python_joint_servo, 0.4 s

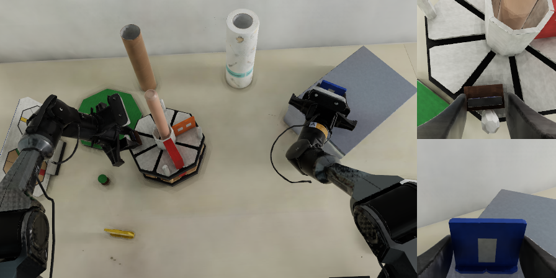R joints 23 114 -54 66 -56 -32, 478 -296 154, 84 -50 -23, -51 -86 0, 61. L joints 3 110 -76 -36 59 94, 397 216 123, 16 -48 -86, -95 -32 1, 35. Camera 70 22 865, 39 0 -92, -5 -100 -2
right.servo_j([0.407, 1.992, -0.950, 1.144, -0.979, -0.551])
right.gripper.move(0.061)
left.servo_j([0.051, 1.917, -1.332, -0.630, 1.022, 1.637])
left.gripper.move(0.035)

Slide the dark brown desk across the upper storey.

right.servo_j([0.407, 2.000, -0.961, 1.149, -1.000, -0.556])
right.gripper.move(0.020)
left.servo_j([0.049, 1.924, -1.330, -0.625, 1.011, 1.634])
left.gripper.move(0.000)
